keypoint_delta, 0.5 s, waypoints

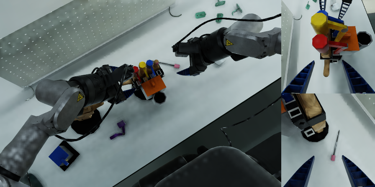R 145 948 304, -52 86 -2, -3 1 100, 66. L -46 874 218, 57 75 33, 46 4 -89, 65. Camera 1055, 0 98 20, 100 0 0

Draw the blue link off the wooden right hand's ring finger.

R482427518462408426400412422 L499500498501502494497503502
